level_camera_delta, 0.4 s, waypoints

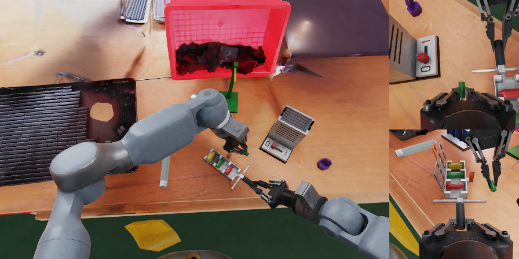R 207 888 216, -55 70 45, 63 -1 78, 17. L 185 877 329, 46 88 -9, -60 24 -76, 12. Camera 901, 1 90 43, 100 -1 0

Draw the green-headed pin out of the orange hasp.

R500500500500500500483 L498507509499500499488
